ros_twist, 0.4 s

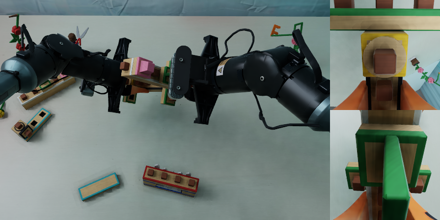R 317 -63 222, 43 45 -79, 90 -14 41, 31. L 367 29 152, 20 -70 -68, 90 -15 42, 31. Camera -11 -3 706, 48 -3 -88, -2 -100 2

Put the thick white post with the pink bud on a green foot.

right_twist: {linear: {x: 0.004, y: 0.014, z: -0.002}, angular: {x: 0.00, y: 0.00, z: 0.00}}
right_gripper: {position: 0.000}
left_twist: {linear: {x: 0.001, y: 0.001, z: 0.000}, angular: {x: 0.00, y: 0.00, z: 0.00}}
left_gripper: {position: 0.000}
